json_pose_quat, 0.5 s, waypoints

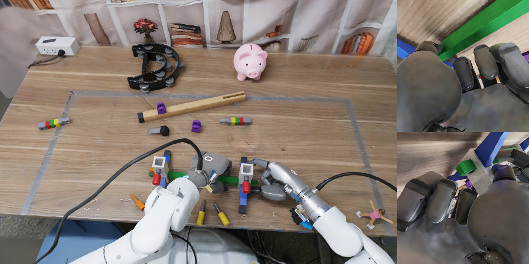R 415 -128 53, 6 85 -53, -100 7 1, 30, tips -38 -145 234, -37 -186 234, -9 -140 134, 11 -142 126, 27 -153 114. L 421 -76 28, -2 -28 -96, 100 -7 0, 16, tips -37 156 225, -37 179 225, -13 148 138, 9 151 137, 24 157 119. Camera 111 -3 786, 53 2 -85, 3 -100 0
{"right": {"position": [0.415, -0.128, 0.053], "rotation": [0.354, -0.594, 0.642, 0.332], "gripper": 0.030, "thumb": [-0.038, -0.145, 0.234], "index": [-0.037, -0.186, 0.234], "middle": [-0.009, -0.140, 0.134], "ring": [0.011, -0.142, 0.126], "little": [0.027, -0.153, 0.114]}, "left": {"position": [0.421, -0.076, 0.028], "rotation": [0.097, 0.723, 0.676, -0.104], "gripper": 0.016, "thumb": [-0.037, 0.156, 0.225], "index": [-0.037, 0.179, 0.225], "middle": [-0.013, 0.148, 0.138], "ring": [0.009, 0.151, 0.137], "little": [0.024, 0.157, 0.119]}}

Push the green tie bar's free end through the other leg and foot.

{"right": {"position": [0.417, -0.121, 0.053], "rotation": [0.358, -0.593, 0.640, 0.331], "gripper": 0.000}, "left": {"position": [0.422, -0.074, 0.027], "rotation": [0.095, 0.723, 0.677, -0.102], "gripper": 0.000}}
